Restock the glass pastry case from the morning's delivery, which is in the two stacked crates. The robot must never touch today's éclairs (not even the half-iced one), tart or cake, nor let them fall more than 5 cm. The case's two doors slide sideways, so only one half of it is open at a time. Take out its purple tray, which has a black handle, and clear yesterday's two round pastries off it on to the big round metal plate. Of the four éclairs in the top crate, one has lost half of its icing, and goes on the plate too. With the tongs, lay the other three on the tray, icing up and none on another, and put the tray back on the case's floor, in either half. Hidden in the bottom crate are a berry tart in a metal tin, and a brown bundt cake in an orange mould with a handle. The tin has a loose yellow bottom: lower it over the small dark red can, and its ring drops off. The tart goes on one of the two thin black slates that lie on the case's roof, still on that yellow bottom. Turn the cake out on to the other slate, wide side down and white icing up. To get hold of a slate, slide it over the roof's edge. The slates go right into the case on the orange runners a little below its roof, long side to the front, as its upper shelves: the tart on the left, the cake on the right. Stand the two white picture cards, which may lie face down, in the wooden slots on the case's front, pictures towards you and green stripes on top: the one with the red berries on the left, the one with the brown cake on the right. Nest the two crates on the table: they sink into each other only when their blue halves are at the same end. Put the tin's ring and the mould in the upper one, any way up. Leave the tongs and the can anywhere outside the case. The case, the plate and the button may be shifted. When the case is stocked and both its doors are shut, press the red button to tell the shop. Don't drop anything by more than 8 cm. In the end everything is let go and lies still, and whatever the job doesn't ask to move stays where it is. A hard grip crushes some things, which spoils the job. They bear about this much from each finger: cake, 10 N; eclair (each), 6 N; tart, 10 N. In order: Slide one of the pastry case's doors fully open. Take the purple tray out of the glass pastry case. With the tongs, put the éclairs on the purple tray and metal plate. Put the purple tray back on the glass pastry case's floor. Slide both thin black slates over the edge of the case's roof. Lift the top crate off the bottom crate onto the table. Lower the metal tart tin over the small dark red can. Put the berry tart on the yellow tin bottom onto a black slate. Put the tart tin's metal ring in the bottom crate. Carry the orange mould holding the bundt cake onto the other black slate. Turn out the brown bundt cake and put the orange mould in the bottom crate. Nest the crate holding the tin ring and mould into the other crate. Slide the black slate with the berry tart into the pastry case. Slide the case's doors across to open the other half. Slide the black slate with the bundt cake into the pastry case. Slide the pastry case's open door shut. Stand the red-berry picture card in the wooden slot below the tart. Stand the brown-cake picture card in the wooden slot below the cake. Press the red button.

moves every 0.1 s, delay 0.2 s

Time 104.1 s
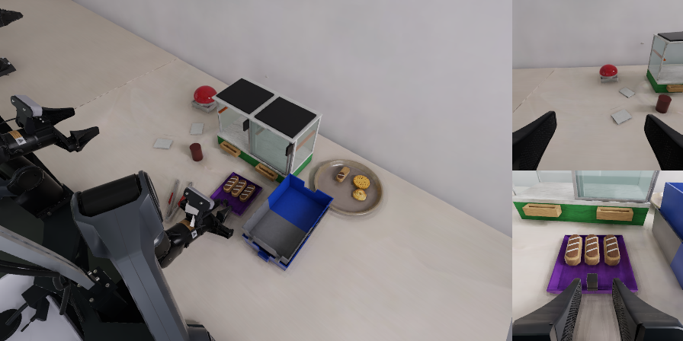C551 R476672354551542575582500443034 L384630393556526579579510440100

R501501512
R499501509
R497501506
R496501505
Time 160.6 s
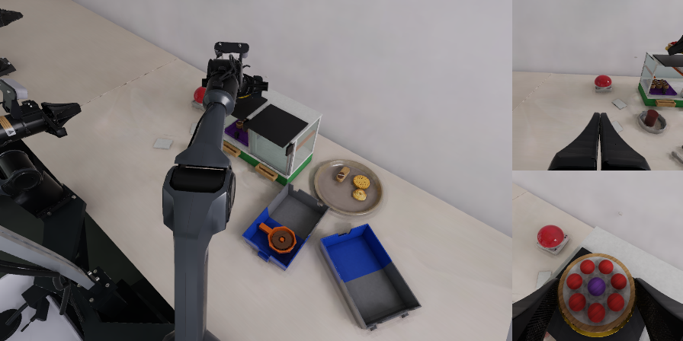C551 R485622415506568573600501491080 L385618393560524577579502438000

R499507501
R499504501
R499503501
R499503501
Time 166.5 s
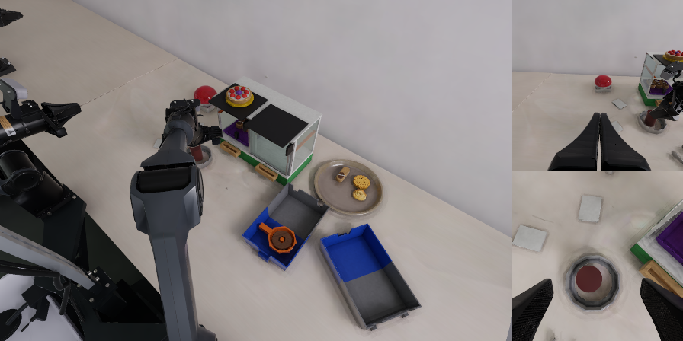C551 R452659401493585552599500512096 L385619393560524577579502438000

R494507504
R495504503
R496502502
R496500502
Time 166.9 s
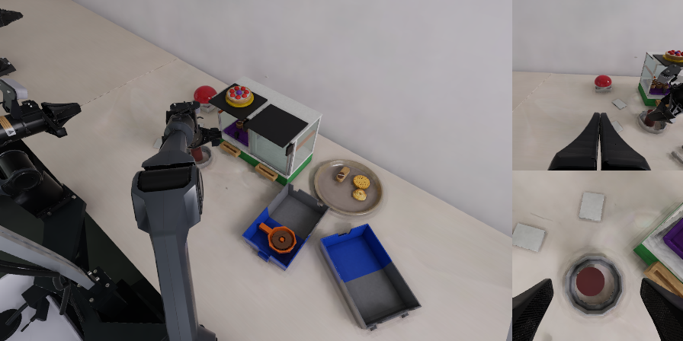C551 R451661401493586551599500513096 L385619393560524577579502438000

R496500502
R496500501
R496500501
R497500501
R498500501
hold
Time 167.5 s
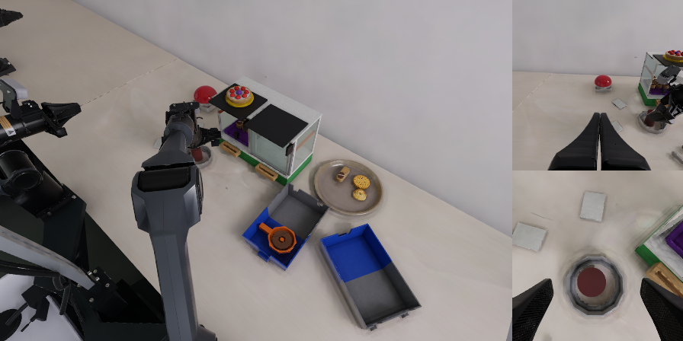C551 R450661401493586551599500514096 L385619393560524577579502438000

hold
hold
R500511501
R499520501
R500524500500501501500
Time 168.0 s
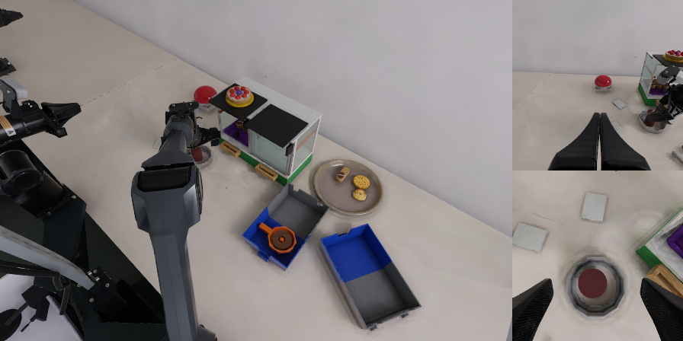C551 R450662402493585552599500514096 L385619393560524577579502438000

R500525498
R501523497
R501519497
R501515496
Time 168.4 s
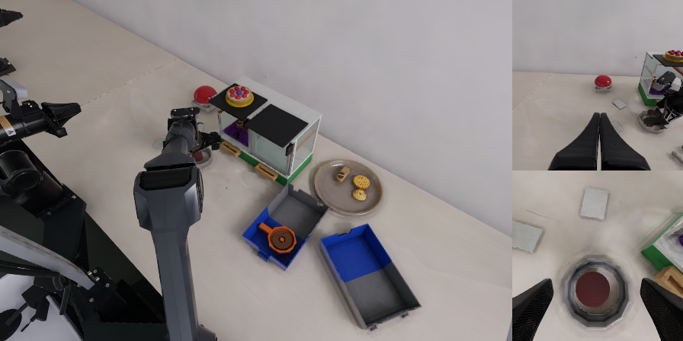C551 R450668403492584553599500514096 L385619393560524577579502438000

R501514496
R501514496
R501515496
R502515496
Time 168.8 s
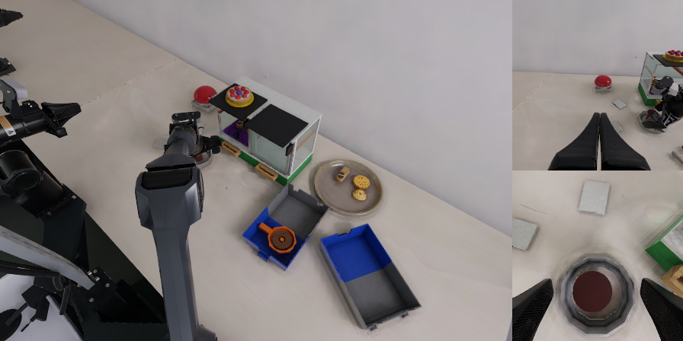C551 R450671403492584553599500514096 L385619393560524577579502438000

R501513496
R501509496
R502507495
R502505495
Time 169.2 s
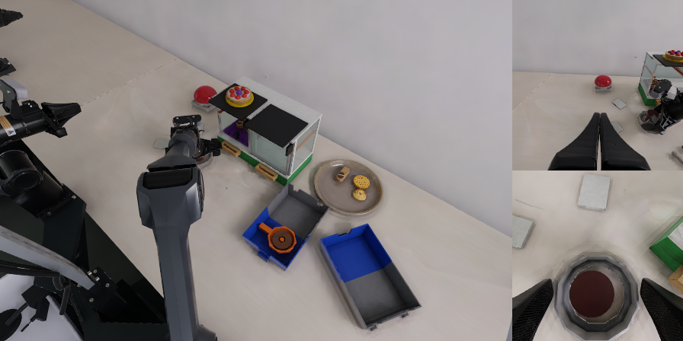C551 R450673403492584553599500514096 L385619393560524577579502438000

R502505495
R501505496
R501503497
R501501498
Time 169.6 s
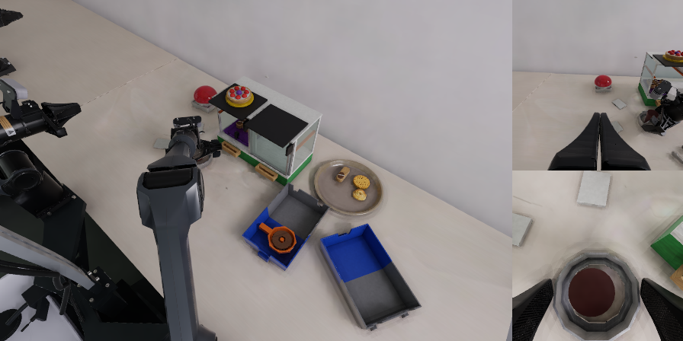C551 R450674402492585552599500514096 L385619393560524577579502438000

hold
hold
hold
R501498501
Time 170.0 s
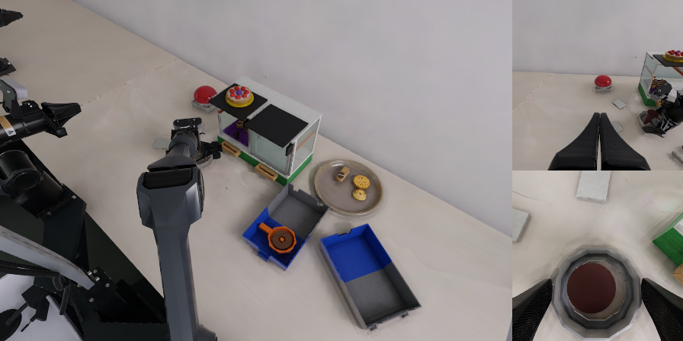C551 R450675401492585552599500514096 L385619393560524577579502438000

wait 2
R500499501500500500495
R500499501500500500495
R500499501500500500492
R500499501500500500492
R500499500500500500492
